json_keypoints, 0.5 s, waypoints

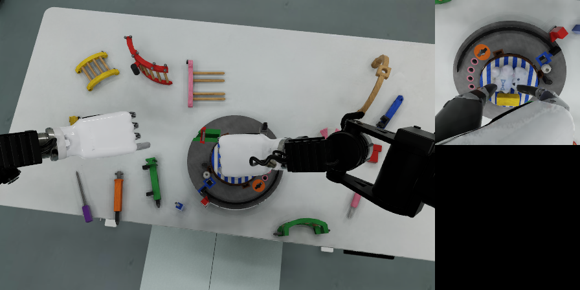R 346 -26 78, -1 -1 -100, -13 99 -1, 25, tips -26 133 201, -32 176 214, -39 127 163, -60 130 156, -82 134 150. L 361 212 111, 3 -9 -100, 27 -96 10, 62, tips 27 103 189, 28 197 197, 37 127 148, 58 132 142, 80 136 135. Camera 184 -1 773, 29 4 -96, 9 -100 -1
{"right": {"points": [347.3, -24.7, 198.3, 349.2, -47.8, 78.4, 343.3, -3.6, 78.1], "thumb": [-25.7, 133.4, 201.4], "index": [-32.3, 176.3, 214.3], "middle": [-39.0, 127.4, 163.1], "ring": [-60.3, 130.3, 156.1], "little": [-81.6, 133.8, 150.3]}, "left": {"points": [357.3, 222.6, 230.4, 372.3, 172.7, 114.9, 350.6, 250.9, 107.0], "thumb": [27.3, 103.3, 189.2], "index": [27.7, 197.1, 197.4], "middle": [36.9, 127.0, 148.2], "ring": [58.4, 132.0, 141.5], "little": [79.5, 136.0, 134.9]}}

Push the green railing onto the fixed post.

{"right": {"points": [339.0, -39.9, 198.1, 312.9, -26.9, 79.7, 319.0, 14.0, 90.6], "middle": [-38.9, 127.4, 163.0]}, "left": {"points": [357.6, 222.6, 230.5, 373.2, 170.9, 115.1, 350.2, 253.0, 107.0], "thumb": [27.4, 103.4, 189.2], "index": [27.8, 196.6, 197.5]}}
